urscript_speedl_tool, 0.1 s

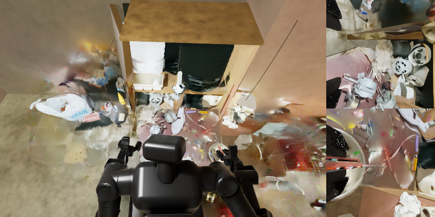R 427 1285 467, -12 70 71, 99 0 16, 23. L -226 1208 524, 9 58 81, 99 2 -13, 82. Camera 1389, 0 83 55, 100 0 0

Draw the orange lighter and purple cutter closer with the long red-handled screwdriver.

speedl(in_tool([0.128, -0.021, 0.082, -0.13, -0.32, 0.11]), a=5) # right
rq_move(255) # right
speedl(in_tool([0.000, 0.000, 0.000, 0.00, 0.00, 0.00]), a=5) # left
rq_move(0) # left
